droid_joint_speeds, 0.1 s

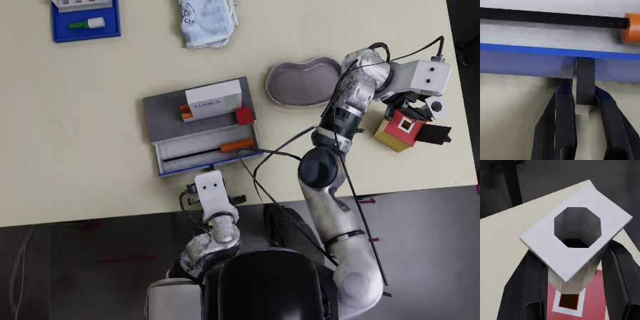R joints -88 1 -76 41 -35 12 -92, 295 -322 177, -38 -81 -44, -91 42 1, 26. L joints 4 16 -37 -45 -43 46 73, 224 80 26, 79 12 -60, 15 -99 -1, 9. Camera 114 31 921, 15 -1 -99, -7 -100 0

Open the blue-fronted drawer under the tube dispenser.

[-0.27, -0.07, -0.88, 0.35, -0.74, -0.52, 0.00, 1.00, 0.00, 0.00, 0.00, 0.00, 0.00, 0.00, 0.00, 1.00]
